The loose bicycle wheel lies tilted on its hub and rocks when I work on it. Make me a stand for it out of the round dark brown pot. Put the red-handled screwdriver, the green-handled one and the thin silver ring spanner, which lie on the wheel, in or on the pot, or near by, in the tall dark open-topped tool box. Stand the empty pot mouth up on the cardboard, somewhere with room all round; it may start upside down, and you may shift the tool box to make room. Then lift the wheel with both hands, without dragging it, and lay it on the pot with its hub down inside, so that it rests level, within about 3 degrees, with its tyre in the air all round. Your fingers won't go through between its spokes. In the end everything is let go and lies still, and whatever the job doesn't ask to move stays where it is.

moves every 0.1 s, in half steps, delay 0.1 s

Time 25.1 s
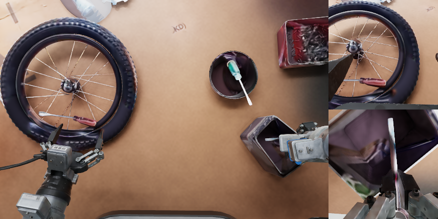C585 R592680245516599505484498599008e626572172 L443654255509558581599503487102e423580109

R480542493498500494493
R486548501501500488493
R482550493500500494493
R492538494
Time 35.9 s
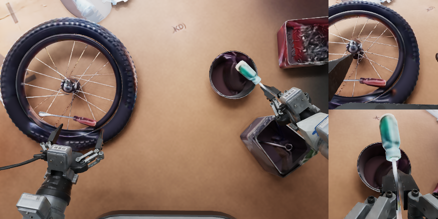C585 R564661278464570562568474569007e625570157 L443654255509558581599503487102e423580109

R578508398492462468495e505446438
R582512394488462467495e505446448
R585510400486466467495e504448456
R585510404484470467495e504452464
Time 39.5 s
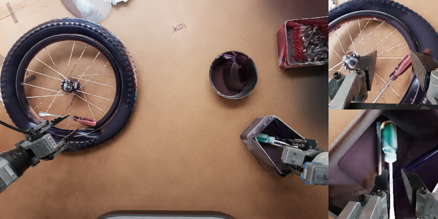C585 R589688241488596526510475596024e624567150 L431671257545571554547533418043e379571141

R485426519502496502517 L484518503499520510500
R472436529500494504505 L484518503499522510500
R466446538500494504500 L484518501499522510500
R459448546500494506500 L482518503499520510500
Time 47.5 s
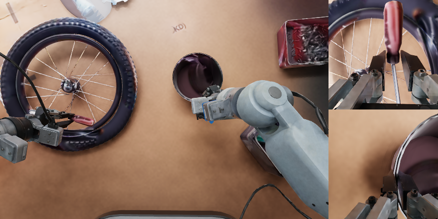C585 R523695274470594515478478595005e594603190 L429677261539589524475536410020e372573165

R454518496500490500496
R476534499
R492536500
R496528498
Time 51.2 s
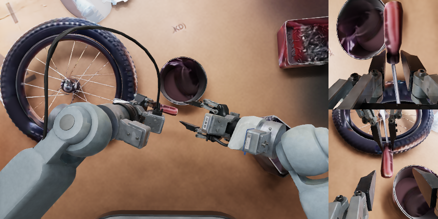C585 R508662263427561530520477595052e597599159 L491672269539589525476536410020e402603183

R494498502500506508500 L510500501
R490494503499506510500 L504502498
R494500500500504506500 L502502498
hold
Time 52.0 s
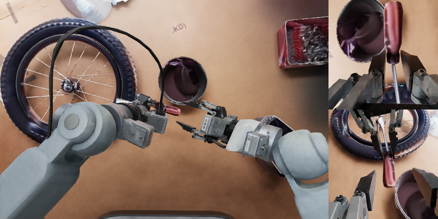C585 R506662263425557533524478594052e595600156 L493672269539589524475536410020e403604183

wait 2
R490516505500500504500
R482532507502500506500
R484530503
R486528501498498502500
R486524505500498504500
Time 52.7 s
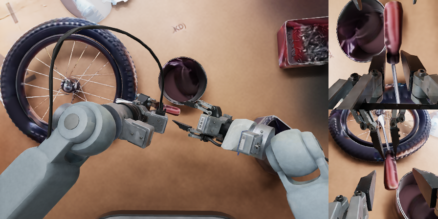C585 R504666264423555533525478594052e592602157 L493672269539589524475536410020e403604184

R486526505
R490524501
R492516502502498502500
R492514502
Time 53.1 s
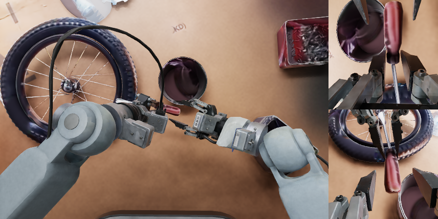C585 R501670265422553533525478594052e590604159 L493672269539589524475536410020e403604184

R492514502
R490512503
R492514504
R492512502
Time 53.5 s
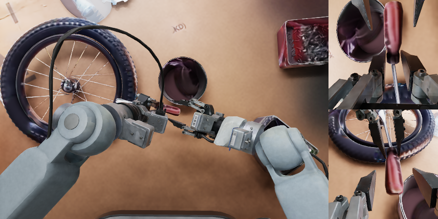C585 R500672265421552533525478594052e589605160 L493672269539589524475536410020e403604184

R496506500498500498460
R498502500500500498460
R498500500500500500460
R498500500500500500477
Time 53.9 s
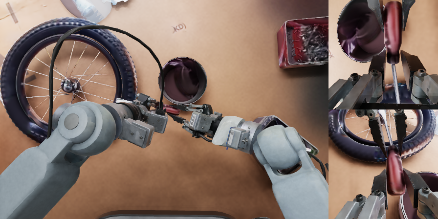C585 R499673265422553533525478594024e588605160 L493672269539589524475536410020e403604184

R498500500500500500478
R498500500500500500478
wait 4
L500500500498500500530
L500500500498500500530
L500500502500500500525
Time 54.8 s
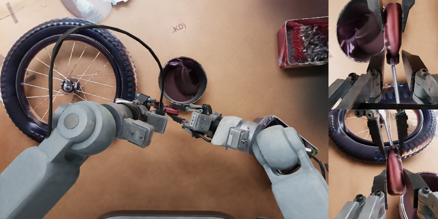C585 R499673265422553533525478594024e588605160 L493672269540589524475535410031e403604184

L498502502500500500509
L498502502
L496502500
hold
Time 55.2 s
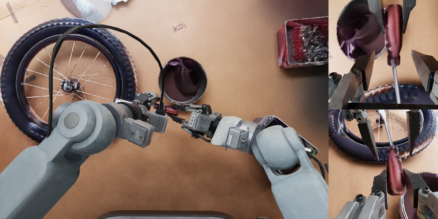C585 R499673265422553533525478594024e588605160 L493672269540589524475535410049e403603184

hold
L488480495
L479458489
R526498497 L461450488500488494540
R550494493 L449456483499476488540
R540498492 L459478488498482492537
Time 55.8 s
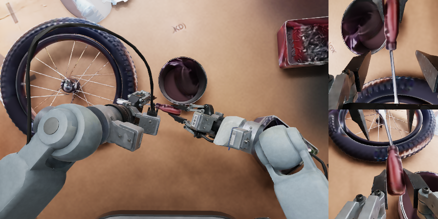C585 R502673265422553533525478594024e589604160 L487665267541588525482535408068e399601180

R541496488 L470490492500486492518
R555492483498500498490 L470494494501482490508
R577494482498504494490 L458500490497478490500
R545494488 L476498493498486494500
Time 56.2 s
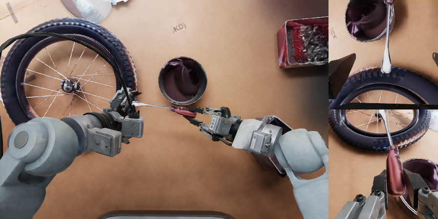C585 R513672263423554533525478594024e595601157 L480663266543585530497535406096e395598170

R541492482500504494490 L474500495498486494500
R553486477499506490490 L470496494499482490500
R570486474497510486490 L458500494499478490500
R541488482498506492490 L472500494498486494500
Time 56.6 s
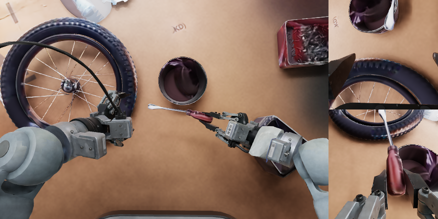C585 R524670260428559536528477593024e600595151 L474663265545583534510533406096e394596162

R541488480500506492490 L474500493498486494500
R555486477499508488490 L468496494499482490500e513494453
R570486472497510484490 L462500490499478490500e515494445
R543488482499506490490 L476498495498486494500
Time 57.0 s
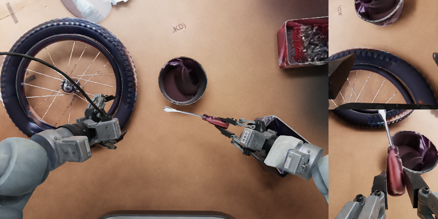C585 R535668256435565539531476592024e605588145 L467663264545580539523531408096e394595154

R543488480499506490490 L476498495498486492500
R557488477499508488490 L470496496499480490500
R570486472499508484490 L462500492497478490500
R543490480499506490490 L476498495498486492500
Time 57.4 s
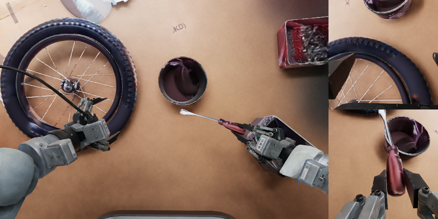C585 R546665252443571542534474590024e608581139 L461663262545578543537528411096e396593146

R543490480499506490490 L474498497500486492500
R557488477499508488490 L470500492499482490500
R570486472499510484490 L462502490497478490500
R545490480499506490490 L474502495498484494500
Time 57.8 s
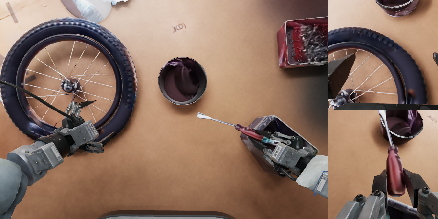C585 R557663248451575544536471589024e610574133 L456663261545576548549525416096e399592139

R543490480499506490490 L474502495498484492500
R557488477499508488490 L468500494499482490500
R570486472497510486490 L458502492497478490500
R547490481499506490490 L472502494498484494500
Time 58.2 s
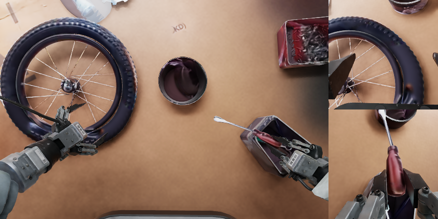C585 R568661244460579546538469587024e611567127 L450663260543573553560520423096e403591133

R545490480499506490490 L472502494498484492500
R557488475499508488490 L468500494497482490500
R572486472497510484490 L458504492497478490500
R547490481499506490490 L474502495498486494500
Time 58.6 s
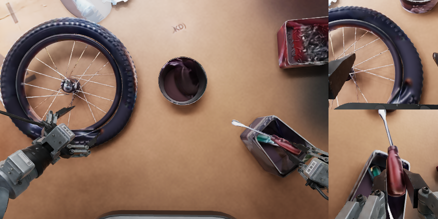C585 R579658240469583547540467585024e610561122 L444663259541571557570515430096e407590129

R543490482499506490490 L472504493498486494500
R557488475499508488490 L466502496499480490500
R570486472499510484490 L458506494497476488500
R547492481499508490490 L472504494498486492500
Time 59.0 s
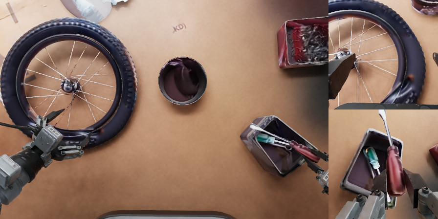C585 R590656236479586547541464584024e609556118 L437663258538569561579509440096e411590125

R545490480499508490490 L468504496498484494500
R557486477497508488490 L462506496497480490500
R568486472497510486490 L456508494497476488500
R559488477499508486490 L444510495497472486500
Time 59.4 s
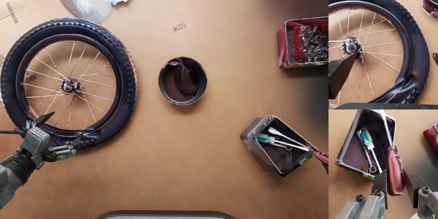C585 R601653232489587547543461582024e606552114 L431664258535568565587503450096e416590122

R551490477499508488490 L436514495497468484500
R529494488498504494490 L426520496495466484500e516502495
R510498495 L424522498495464484500e510504499
R502502496 L424526500495466484500
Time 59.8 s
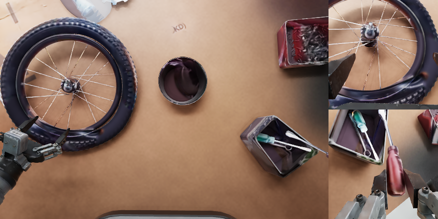C585 R609651229496588547543459580024e604550111 L418666257528565570595491471096e422592121

R502502496 L428528502497468484500
R502502496 L450520503499478490500
R502502496 L450522503497480490500e487504509
L441526509497476488500e481504515
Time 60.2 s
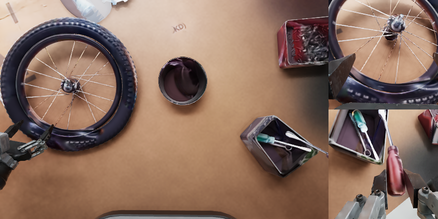C585 R609652229496588547543459580024e604549111 L406670257520565574598481490096e424594123

L444528505496480492500
L448528505497480490500
L437530511499476488500
L439532511499476488500e487512523
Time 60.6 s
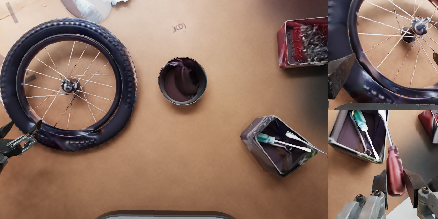C585 R609652229497588547543459580024e604549111 L395675259514565575596473506096e423596126

L446530507497478488500e479506521
L454528506496484492500
L460522508498486494500
L466518506498488494500
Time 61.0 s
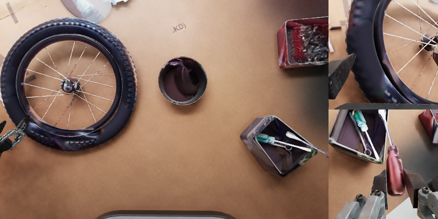C585 R609652229497588547543459580024e604549111 L384681260508565576592466519096e421598131

L474514505498490494500e483500509
L480512503498492496500e480496505
L484510501498494498500
L488510501500494498500
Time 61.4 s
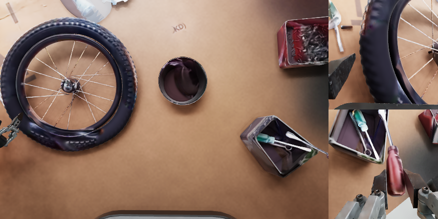C585 R609652229497588547543459580024e604549111 L379683261505565575589464526096e418599133

L488506503500496496500
L488508501500494496500e486496503
L486506503e482494503
L494508500498498500500
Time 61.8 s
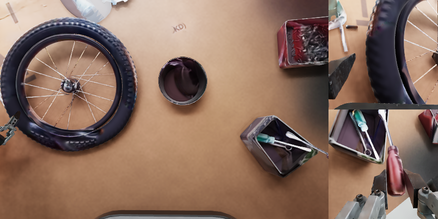C585 R609652229497588547543459580024e604549111 L376684262503565576587462530096e418599134

L498504500
hold
hold
hold
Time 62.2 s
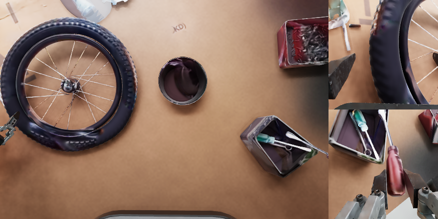C585 R609652229497588547543459580024e605550112 L376685261502566575587462531096e417599134

R492520508498500496490
R485538513494500494490
R473556521492500492490
R473562523491500489490
R475546517492498494490
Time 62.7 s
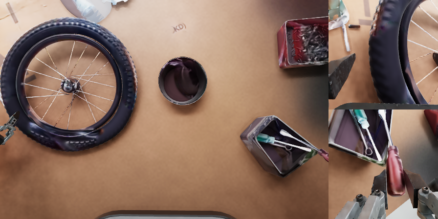C585 R607660231502590543542461582024e609554117 L376685262502566575587462531096e417599134

R477546519494498494490
R477558523493500490490
R479540515494498494490
R481534515494498494490e494548528
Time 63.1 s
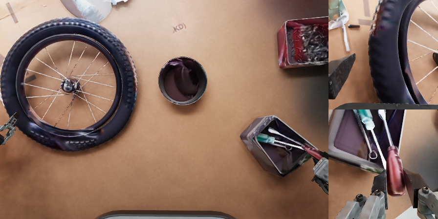C585 R602670234507592538540463584024e613562126 L376685262502566575587462531096e417599134

R485544517493500490490e486562531
R479544515496500496490
R490534507
R500520500498500500516
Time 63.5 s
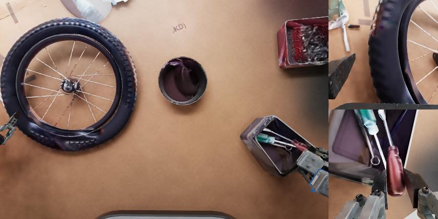C585 R599677237510593535538464585024e612570131 L376685262502566575587462531096e417599134

R500506502498500500516e486516497
R500500504500500498514e486512495
R500498504502500500505
R500498504
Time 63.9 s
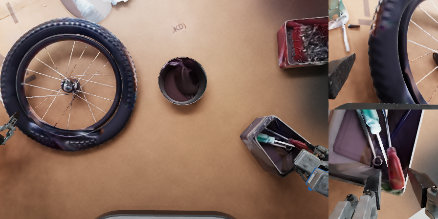C585 R599679237511594534538465586038e610573130 L376685262502566575587462531096e417599134

hold
hold
R500482498
R500464496
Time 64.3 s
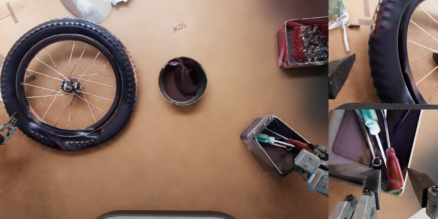C585 R599678237510593534538465586038e610572130 L376685262502566575587462531096e417599134

R500438496500500500540
R500424496500500500540e486486469
R506418500502500498540e478492467
R510420503502500500529
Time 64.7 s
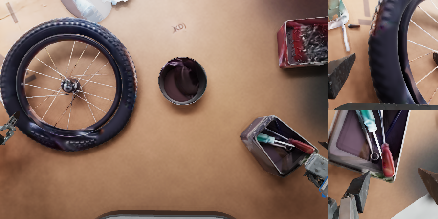C585 R600667235511594533537465586073e610569127 L376685262502566575587462531096e417599134

R512438503502500500517
R510454503502500500508e481504483
R502478498e479514487
R502490504
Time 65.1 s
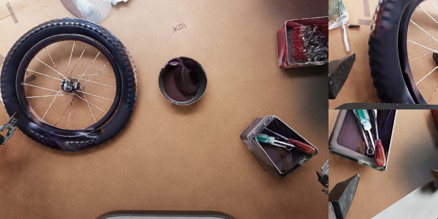C585 R601656235511594534538465586096e608567123 L376685262502566575587462531096e417599134

R500498504
hold
hold
hold
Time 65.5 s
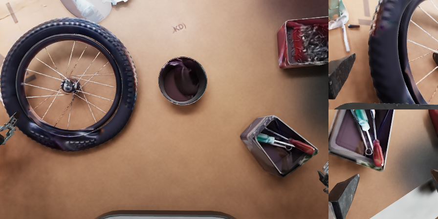C585 R602655236511593534538464585096e606568123 L376685262502566575587462531096e417599134

hold
R494502502e500502502
R480510507502500506500e498508504
R457520514503500514500e496516508
R437532521503502522500e495526514
R414538529504502530500e493534522
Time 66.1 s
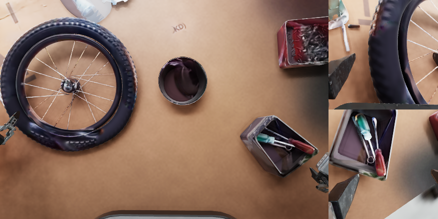C585 R596658238504593536540465585096e606570124 L376685262502566575587462531096e417599134

R394540538506504534500e491542528
R377540543506504538500e488548533
R359536550506504544500e486554541
R349528558505506548500e485556549
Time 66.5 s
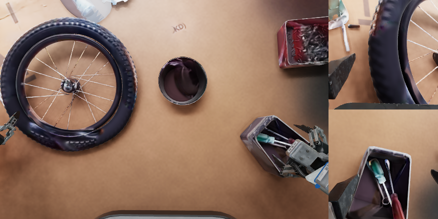C585 R572665246481590540550474582096e604579130 L376685262502566575587462531096e417599134

R338520561505506550500e483558557
R328512565503506550500e482558565
R324504565501506552500e480558573
R322494565499506552500e480556581
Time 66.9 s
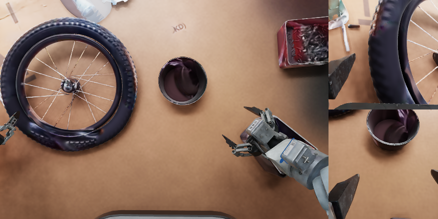C585 R538667259452575545561491579096e600590142 L376685262502566575587462531096e417599134

R328492561495508548500e477552587
R331488557492506544500e477548595
R337488551490506542500e477542601
R349492548486506537500e476534607
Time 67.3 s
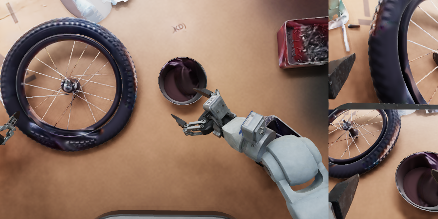C585 R503663272432556547564516575096e596600159 L376685262502566575587462531096e417599134

R362502541482504529500e476526609
R374510537481504523500e476518613
R388520532479504515500e476508611
R406532527479504509500e476500609
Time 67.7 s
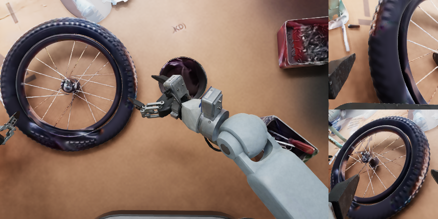C585 R475662281423546544562539568096e591605181 L376685262502566575587462531096e417599134

R424540526480506503500e478492607
R445552525478506495500e478486603
R461556526480506491500e479480597
R480556531485506487500e479476591
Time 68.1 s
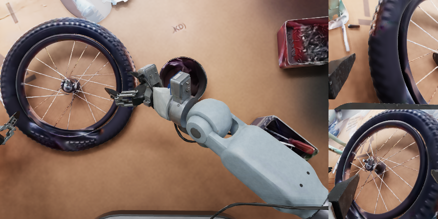C585 R461669287424551540564551558096e586604201 L376685262502566575587462531096e417599134

R496560530485506483500e482472583
R510558535487508483500e482470575
R520552535491508483500e484470567
R528548534493508482500e487470557
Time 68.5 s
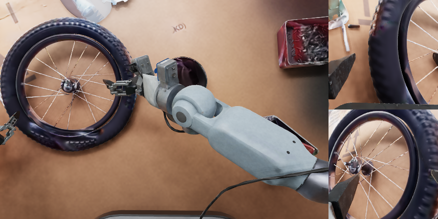C585 R459679293431561539572550548096e582598217 L376685262502566575587462531096e417599134

R528540532493508484500e487474547
R525530527495506488500e490478538
R525522521499506490500e495484526
R517516513498504492500e497490516
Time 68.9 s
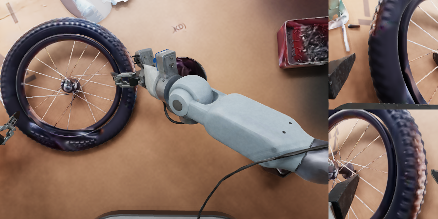C585 R464686299440569540579545542096e580594226 L376685262502566575587462531096e417599134

R506508502e498496506
R502504500
R504504498
R502504498
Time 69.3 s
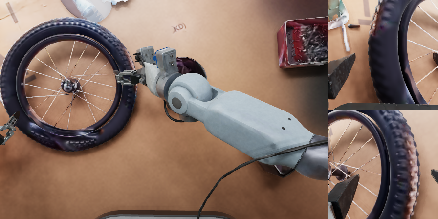C585 R465687301442571540580543541096e579593228 L376685262502566575587462531096e417599135

R502504498
R502504498
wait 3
R494516504 L501514512
R485530509 L501528524
R477544515500500502500 L500538530
R479552519 L496538530
R487550519 L496536528498500502500
